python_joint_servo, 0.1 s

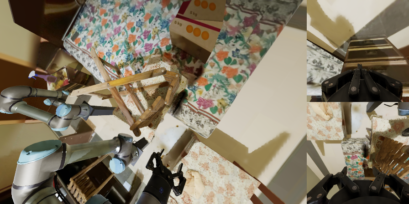R joints 23 -114 104 -92 -64 -62, 372 -584 1004, 47 2 -88, 2 100 3, 87. L joints 185 -29 113 -204 -119 39, -64 962 432, 43 48 -76, -75 66 0, 0. Camera 555 -513 1458, -6 28 -96, 54 -80 -27
right.servo_j([0.402, -1.986, 1.821, -1.610, -1.117, -1.077])
right.gripper.move(0.087)
left.servo_j([3.235, -0.508, 1.968, -3.558, -2.071, 0.688])
left.gripper.move(0.000)

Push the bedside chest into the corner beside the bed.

left.servo_j([3.213, -0.508, 1.997, -3.589, -2.069, 0.684])
